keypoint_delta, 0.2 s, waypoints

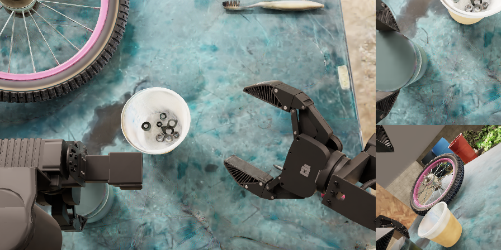R 29 662 201, -78 31 54, -22 67 -71, 108. L -208 807 127, 0 100 0, 2 0 -100, 89. Camera 871, -4 96 29, 100 4 0

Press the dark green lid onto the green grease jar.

R500500500500500500500500500 L499498500501500480499500518
